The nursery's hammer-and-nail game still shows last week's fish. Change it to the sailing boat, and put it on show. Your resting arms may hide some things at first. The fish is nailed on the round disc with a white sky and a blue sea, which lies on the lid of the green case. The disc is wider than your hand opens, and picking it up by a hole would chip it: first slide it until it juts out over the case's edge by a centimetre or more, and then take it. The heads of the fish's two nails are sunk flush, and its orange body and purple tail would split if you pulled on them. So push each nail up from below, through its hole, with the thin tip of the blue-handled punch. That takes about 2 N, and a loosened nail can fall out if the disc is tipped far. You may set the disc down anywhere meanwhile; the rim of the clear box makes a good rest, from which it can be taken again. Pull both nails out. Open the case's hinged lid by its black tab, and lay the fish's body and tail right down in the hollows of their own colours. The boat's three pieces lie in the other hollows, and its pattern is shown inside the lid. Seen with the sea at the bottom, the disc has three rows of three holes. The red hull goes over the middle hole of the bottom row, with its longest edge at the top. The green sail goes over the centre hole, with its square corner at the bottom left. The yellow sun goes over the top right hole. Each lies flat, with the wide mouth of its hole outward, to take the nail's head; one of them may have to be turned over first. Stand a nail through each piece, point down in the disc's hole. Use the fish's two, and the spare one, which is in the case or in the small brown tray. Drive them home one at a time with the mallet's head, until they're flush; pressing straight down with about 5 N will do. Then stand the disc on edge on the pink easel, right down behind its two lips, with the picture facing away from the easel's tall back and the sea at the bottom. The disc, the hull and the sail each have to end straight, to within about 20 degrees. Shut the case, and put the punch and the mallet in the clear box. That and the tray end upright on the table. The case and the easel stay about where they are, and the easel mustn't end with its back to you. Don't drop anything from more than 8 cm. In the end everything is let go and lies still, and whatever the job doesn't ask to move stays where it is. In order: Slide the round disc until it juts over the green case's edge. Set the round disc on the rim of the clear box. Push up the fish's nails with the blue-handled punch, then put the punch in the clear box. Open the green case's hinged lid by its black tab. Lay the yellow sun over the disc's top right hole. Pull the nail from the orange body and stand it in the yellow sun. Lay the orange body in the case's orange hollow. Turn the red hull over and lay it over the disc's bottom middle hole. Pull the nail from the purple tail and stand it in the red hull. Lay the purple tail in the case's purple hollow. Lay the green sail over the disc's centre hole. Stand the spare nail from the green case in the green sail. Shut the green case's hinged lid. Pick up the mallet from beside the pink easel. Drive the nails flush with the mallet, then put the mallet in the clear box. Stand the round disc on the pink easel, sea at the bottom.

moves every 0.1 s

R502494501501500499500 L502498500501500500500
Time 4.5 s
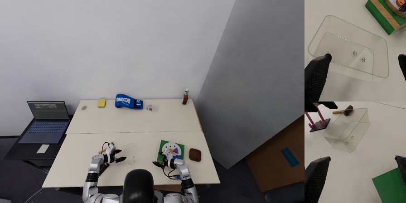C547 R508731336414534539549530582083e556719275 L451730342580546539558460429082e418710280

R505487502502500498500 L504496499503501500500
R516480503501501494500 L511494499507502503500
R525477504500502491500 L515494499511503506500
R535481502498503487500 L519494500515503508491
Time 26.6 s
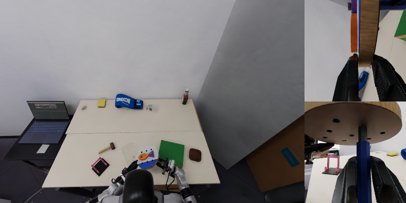C547 R505711326413467537539500592016e555721263 L480705321565490575530594486016e413706258

R500497501
R501497501
R501498500
R501498500
R500498500
hold
R501503500500501501490
R502507500499501501490
R504513499
R505519498
R504519497
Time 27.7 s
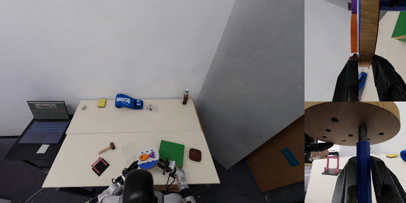C547 R506713325414464537539499592016e553722263 L481706320567493574529594484016e413706258

R502518496499500499490 L498498501
R498514496 L498497501
R493511496 L499498500
R482511495498498499490
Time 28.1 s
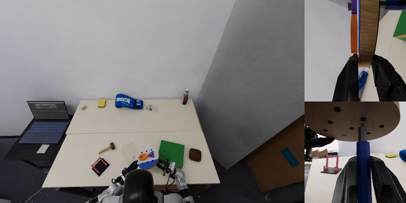C547 R506715325415463537540499591016e552723263 L480705321565491575530594485016e413706258

R475512495
R477510495
R480510495498499498490
R482510495498499498490
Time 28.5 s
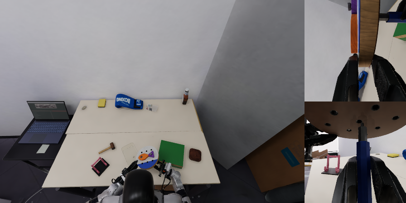C547 R500717324415463538541500591016e549725262 L480705321565491575530594485016e413706258

R482510495498499498490
R484510495498498498490
R486509495498498498490
R487508495
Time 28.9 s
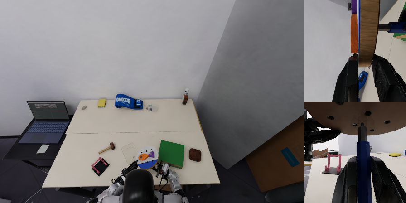C547 R495718324414464537540499591016e547726262 L480705321565491575530594485016e413706258

R491508496
R490508496
R489508496498499498490
R489508496
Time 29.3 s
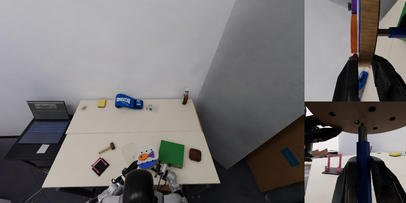C547 R493719324415464538541499591016e546727262 L480705321565491575530594485016e413706258

R492507496
R494506496
R495506496
R495507496
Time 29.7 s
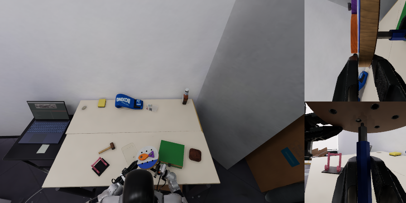C547 R493719323414465538541499591016e545727262 L480705321565491575530594485016e413706258

R495506496
R497505497
R498504498
R499502499
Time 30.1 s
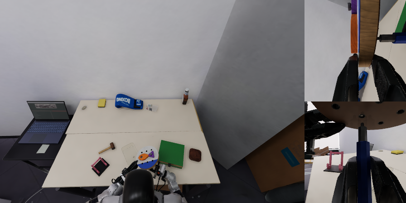C547 R492720323414466537540500592016e545727262 L480705321566491575530594485016e413706258

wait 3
R500499500
R499496500501500500490
R498495500
R498493501
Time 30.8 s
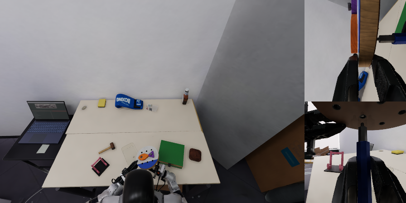C547 R491720323413466537540500592016e545727262 L480705321566491575530594485016e413706258

R498494501
R498494501
R499494501
R499494501
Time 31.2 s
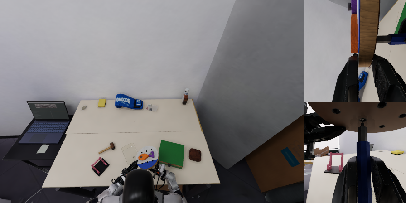C547 R491718323413467537540500592016e545727262 L480705321566491575530594485016e413706258

R499493501
R498492501
R498491501
R498491501
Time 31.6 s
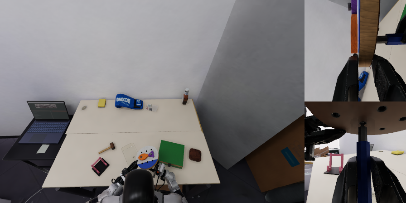C547 R490717323413467538540500592016e546727262 L480705321565490575530594486016e413706258

R498492502
R499493502
R499495501 L501502500
R500495501 L501502500
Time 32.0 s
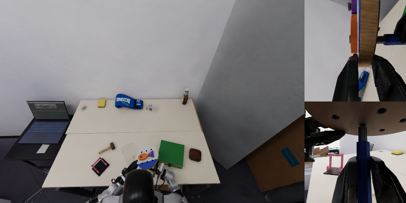C547 R490716323413467538540500592016e546726262 L480705321565490575530594486016e413706258

R500495501 L501502500
R500495501
R500497500
R500497500
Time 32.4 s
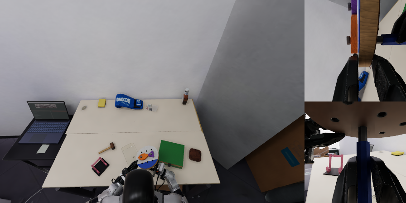C547 R490716324413467537540500592016e546726263 L480705321565491575530594486016e413706258

R500498500
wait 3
R502504500499501501490
R503509500
R506517499
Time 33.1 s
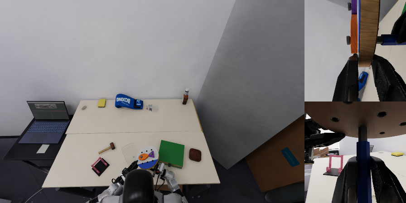C547 R490716323414466537540499592016e546727263 L480706321566491575530594485016e413706258

R507523498
R507523497 L497499501
R506519496 L496500502500499500490
R504513497 L491502505501497501490e501499493
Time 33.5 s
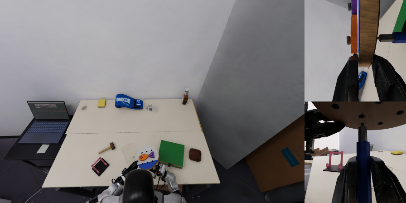C547 R492721323414465537540499592016e544727262 L480706321566492575529595484016e413705258

R502508499 L486502507502496502490e500497492
R502506500499500499490 L474504512503493504490
R503505499 L466505515505492506490
R503505500499501498490 L467503515505492505490
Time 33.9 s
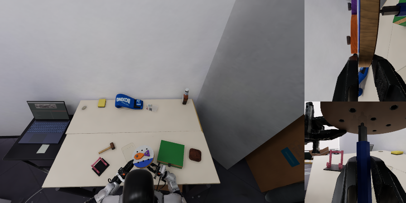C547 R492722322414465537540499592016e544727262 L471709324561495579523596488016e412702255

R506502501498501497490 L466503515505490505490
R508499501497501496490 L463503515505489505490e498491493
R509498501495501495490 L460505516504487506490
R516491503493502493490 L458504515504485506490
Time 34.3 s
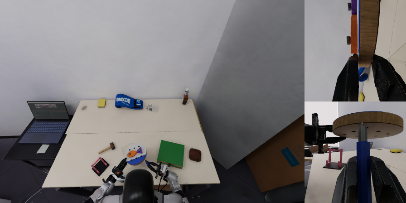C547 R495720323412470538540498592016e548725262 L460712328551497586518598493016e411698253

R523485506492503490490 L457504513504484505490
R524483506492503490490 L460504512503484505490
R523479509492503488490 L459505511502483505490
R525476511491504486490 L457506509502481505490
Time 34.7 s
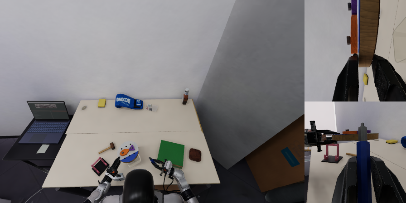C547 R503713325410485541542499591016e558717262 L447716330536498593513599497016e411697251

R521480510492504488490 L463505507501484505490
R508491511490504488490 L462504508502483505490
R498501513488504486490 L460503508502481505490
R497505511490503487490 L466502507502484504490
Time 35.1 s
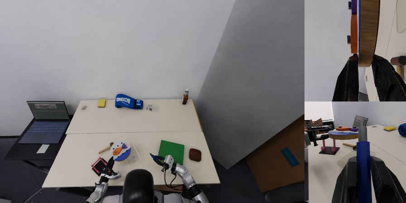C547 R504709328410503543543501590016e565708266 L436719332517500598509600499016e412699248

R489513513490504488490 L466503506501484505490
R481519518489506487490 L464505505500483505490
R482520515490505488490 L466505504500484505490
R482526513487505485490 L467505503499485505490
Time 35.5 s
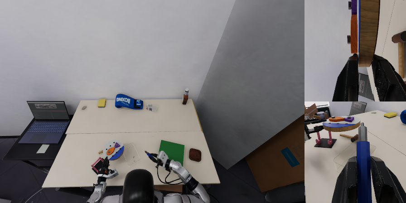C547 R497712332413519545546503589016e565707276 L426722333500502600505600498016e414701248

R479528515487505484490 L468504504500485505490
R482523512489504486490 L471502503500487504490
R482528511488505484490 L477501502500490504490
R481529515488506482490 L484500501500493503490
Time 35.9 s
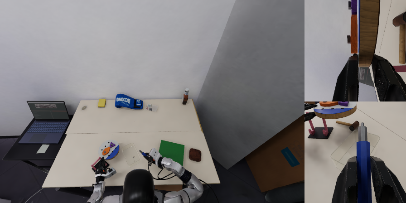C547 R487717335418536544548505587016e559708289 L419724333488503599503600497016e414703248

R483523513490504485490 L486498501501494503490
R485527512488505483490 L491497501501496502490
R482526515489506482490 L494496501501498502490
R485520512491505486490 L495495501
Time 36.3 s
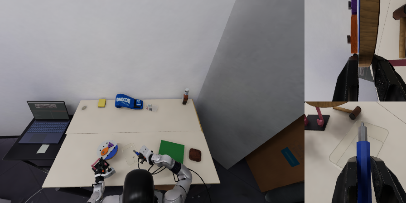C547 R477723338426554540550505586016e547707303 L417724333485504599502600496016e415703248

R487524513490506483490 L496495502
R483523515490507481490 L496495502
R484516512492504486490 L496495502
R489521512491507485490 L497496501
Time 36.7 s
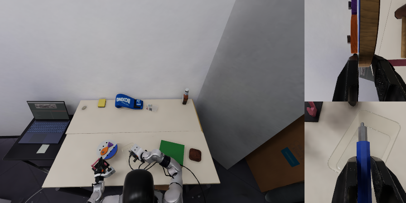C547 R470729340438570536554504584016e533704310 L416723334484503599502600497016e415703248

R485521514491508483490 L498497500
R476523511490507481490 L499499500
R483528512491508480490
R493532510493508485490
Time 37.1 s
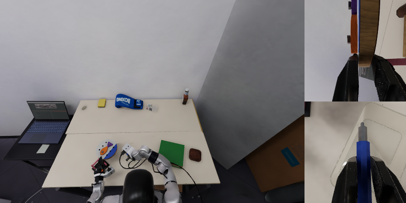C547 R460736341454584530558502582016e518699313 L416723334484503599501600497016e415703248

R501530510496507490490
R504525508498505494490
R502516506499503497490
R503513506500503498490
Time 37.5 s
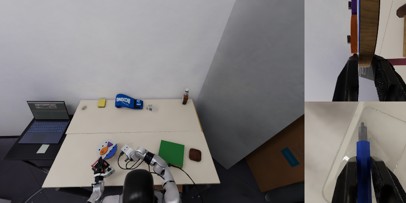C547 R460744342461588528561501579016e513699312 L416723334484503599501600498016e415703248

R503511506
R503511505
R503509505
R503509505
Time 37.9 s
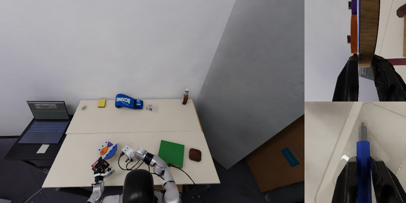C547 R460748342461588529561501579016e513700311 L416723334484503599501600498016e415703248

R503508505
R503507506
R502505507501501500490
R502503506501502500517
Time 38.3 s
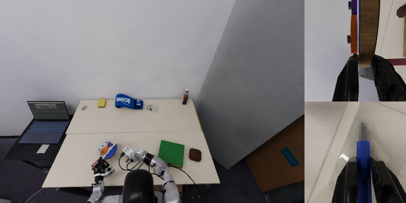C547 R460750343461587529561501579017e513701311 L416723334484503599501600498016e415703248

R502502505501502500517
R503501505501502499514
R503500505
R503500504
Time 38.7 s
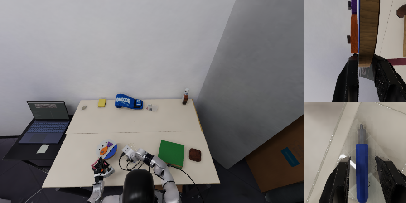C547 R460750343461587529562502579031e513701311 L416723334484503599501600498016e415703248

R503500504
R503499504
R501499502
R501499501
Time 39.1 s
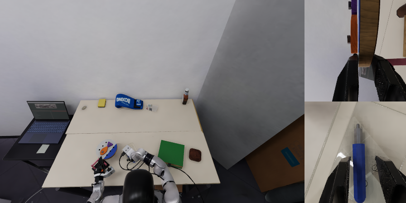C547 R461750344462587530563501578032e513701311 L416723334484503599501600498016e415703248

hold
hold
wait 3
R499492502
R499484503501500501500
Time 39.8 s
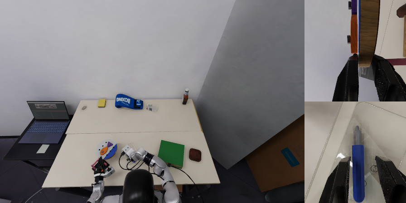C547 R461748345462587531563499578032e513700311 L416723334484503599501600498016e415703248

R501474501
R503469497499501502500
R509467499501503503500 L501501499
R513469501503506504500 L502502499499501499490
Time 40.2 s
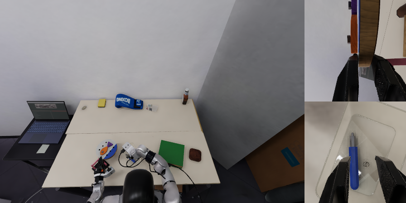C547 R463738346462586535565498576032e516699312 L416723334484503599501600498016e415703248

R522480504508510506500 L508500498500502499490
R528489504510512508500 L513498498501503499490
R534494504513514509500 L525497496502505500490
R533492503515515509500 L534498493502507500490
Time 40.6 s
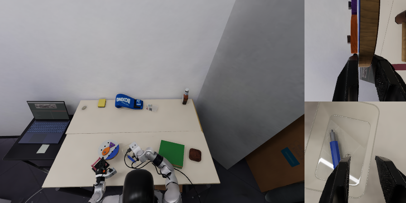C547 R474736347463578551576494565032e525708309 L421723333488502599501600498016e415704247

R532492500514515508505 L541505490501508500490
R531492500514515507505 L542510489500508500490
R524494500510512506500 L533511491500506500490
R524496499510512505500 L534511491499507500490
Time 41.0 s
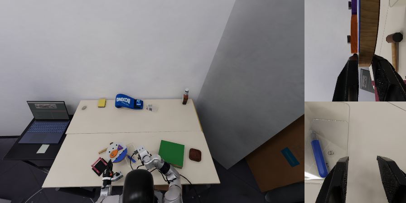C547 R484734347467567566586492551036e534716302 L433725330496501600500600499016e418707247

R527498497510513504500 L537512491499507500490
R526499496509512503500 L535511491499507499490
R527498495509512504500 L538512491499507499490
R530500494509513504500 L539515491499508499490
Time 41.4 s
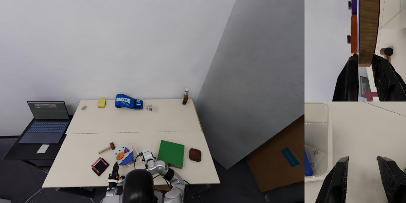C547 R493735345475559577592491537036e540720294 L444729327503501600499600499016e421711246

R526500494508512504500 L535513492499507499490
R527498493510513504500 L530514493498506499490
R533499491510515505500 L527516494499505499490
R526500492508511503500 L521513496499504499490
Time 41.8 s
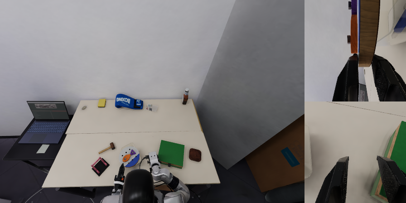C547 R504735343487550586598492520036e546723283 L453734326509501600499600499016e424716247

R525497490508511504505 L513512496499503499490
R529498487509513504505 L508511497
R527500486507512503500 L507510497
R526499485507511503500 L507508498498501498490
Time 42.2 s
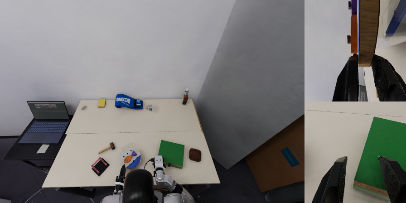C547 R514735339498541591600494505040e550724273 L454737325510501600497600499016e426717247

R528502481506512502500 L506505498498501498490
R531504479505513502500 L506503498499501497490
R525502480505511502500 L506503498499501497490
R520502482504509501500 L506502498499501497490
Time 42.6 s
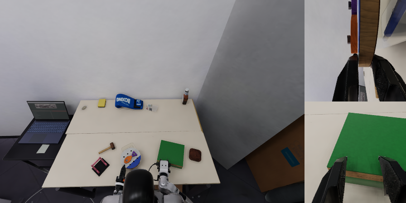C547 R524736333512536592599496489040e553722263 L454737325510501599498600499016e426717247

R516502483503507501500 L506502498499501497490
R512502485502505501500 L504501498
R509503487501504501500 L503501499
R507503489501503501500 L502500500
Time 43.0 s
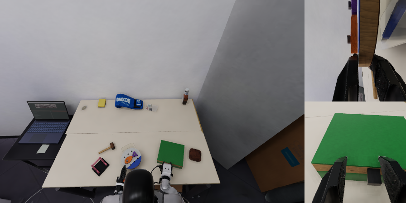C547 R529736329519533593598497481040e554720257 L455738325511502599499600498016e426717247

R504504490
R504505490499502500500
R504505490499502500500
R505505489500503501500e505494493
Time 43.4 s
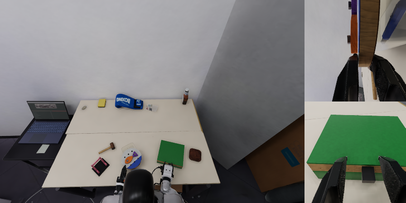C547 R531736328521531593598498479040e554720255 L455738325511502599500600498016e426718247

R506504488500503501500e505493492
R503505490
R501505492 L500500500500500500521
R500505493 L500500500500500500521
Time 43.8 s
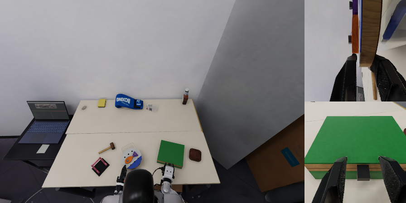C547 R532736327523530593597499476040e555718254 L456737325511501599500600499026e426718247

R499505493 L500501500499500501517
R499505493 L499504499
R499505494 L499504499
R499504495 L500502499
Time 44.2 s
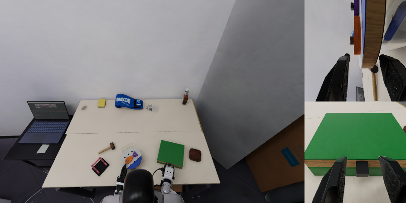C547 R532737326523531592597498476040e555718253 L456737325511501599500600499036e426718247

R499501498
hold
hold
hold
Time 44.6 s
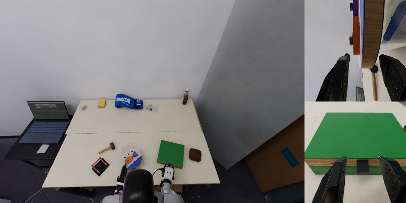C547 R532737325523531592597499476040e555718253 L456737325511502599500600498036e426717247

hold
R500505498501500500500 L499500497
R499508497503500499500 L498500494
R499509500511501497495 L496499490
R498507504516500497495 L496497489
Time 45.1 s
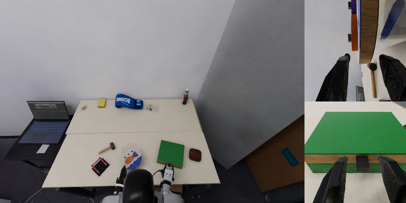C547 R532739325524525594597499475038e554719251 L455738322511503599499600497036e426716246

R498505504515500497500 L496497491
R499504502511499497500 L497498493
R499505501508500498500 L497499493
R500506501508500498500 L496500492
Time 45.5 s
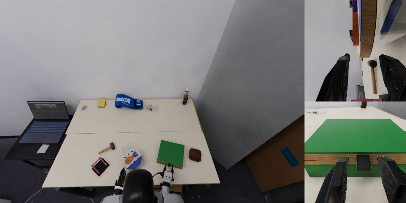C547 R532741326525512596597499475036e551721251 L454737319511502599499600498036e425714244

R499506501508500498500 L496500492
R500505500506499498500 L497499494
R500505500504499499500 L498499496
R499503500502499500464 L498499498
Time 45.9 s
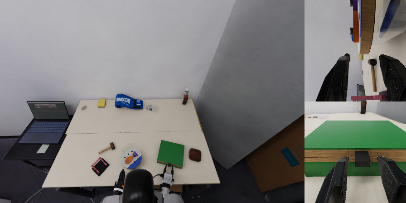C547 R532743326525505597597498475029e549722251 L454737317512502599499600498036e425713242

R499502501501500500464 L498500499
R498500501501499500479
R499500501501500500483
R499500500500500500483
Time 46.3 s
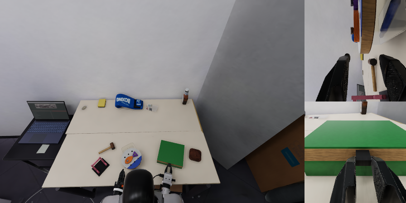C547 R532743326525505597597498475018e549722251 L453737317511502599499600498036e425713242

R499500500500500500483
hold
hold
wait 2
R500496501501500500490 L499495499
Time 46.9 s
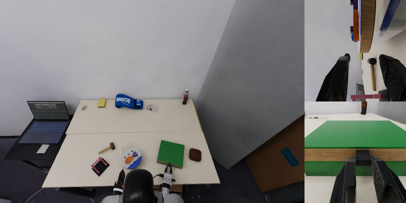C547 R532743326525505597597498475018e549722251 L453737317511502599499600498036e424713242

R502491501 L498491499
R502478504504500499490 L494487501499499499500
R502466506507500499490 L491485504497498499500
R503457510510500498490 L483489509494498497500
